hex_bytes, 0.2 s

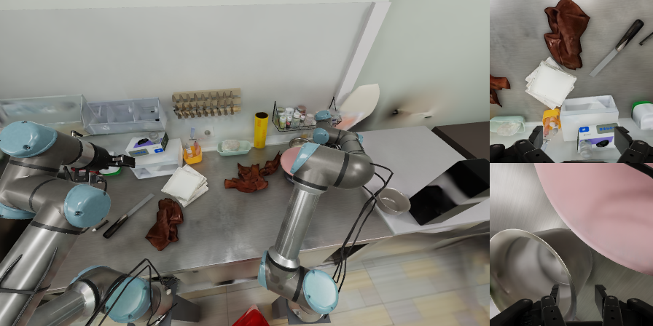R 538 841 773, 41 89 -20, -52 42 74, 48. L -443 514 440, -2 86 51, -100 1 -6, 88. Camera 925, 0 75 66, 100 0 0

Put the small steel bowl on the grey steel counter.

7F27E876D800800800740800800800800800800000
